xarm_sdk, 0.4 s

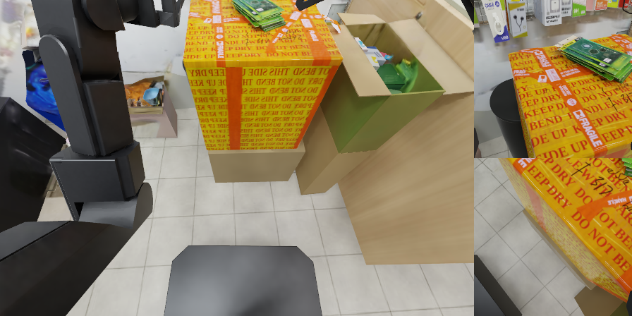R 645 -114 179, 35 41 -84, 77 -64 0, 99. L 653 178 175, 93 -28 -24, -28 -96 0, 99. Base. Camera 219 26 327, 50 0 -87, 1 -100 0
right.set_servo_cartesian([644.7, -113.9, 178.8, -179.9, -32.6, 49.9])
right.set_gripper_position(845)
left.set_servo_cartesian([653.4, 178.2, 174.9, 179.4, -76.3, -16.0])
left.set_gripper_position(844)
base.move(0.0, 0.0, 0.0)

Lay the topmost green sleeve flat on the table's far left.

right.set_servo_cartesian([644.7, -113.9, 178.9, -179.9, -32.7, 49.9])
right.set_gripper_position(843)
left.set_servo_cartesian([653.4, 178.5, 175.0, 179.6, -76.3, -16.0])
base.move(19.5, 6.2, 0.0)
